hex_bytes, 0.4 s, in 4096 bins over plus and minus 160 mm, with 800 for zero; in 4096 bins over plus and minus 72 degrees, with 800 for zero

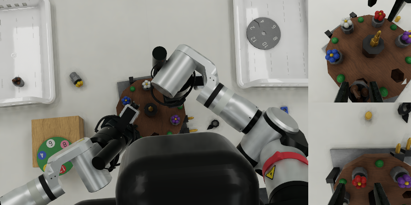R 51 1070 234, 0 100 0, 15 0 -99, 45. L -79 1072 131, 34 81 48, 82 0 -57, 30. Camera 1181, 0 98 19, 100 0 0

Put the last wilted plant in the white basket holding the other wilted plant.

8008008008008008007C38683C672690F815656FFF
